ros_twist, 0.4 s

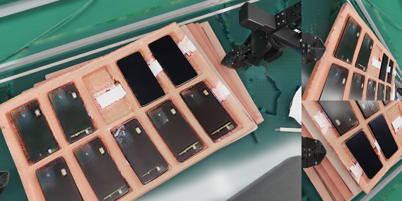R 417 -311 137, 29 41 -87, 84 -54 2, 0. L 390 321 133, 39 -67 -63, -87 -49 -3, 0. Camera 152 56 839, 34 -17 -93, -45 -89 0

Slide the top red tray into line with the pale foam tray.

right_twist: {linear: {x: 0.012, y: 0.019, z: -0.088}, angular: {x: -0.12, y: 0.14, z: 0.29}}
right_gripper: {position: 0.000}
left_twist: {linear: {x: -0.007, y: -0.007, z: -0.086}, angular: {x: 0.08, y: 0.10, z: -0.25}}
left_gripper: {position: 0.000}
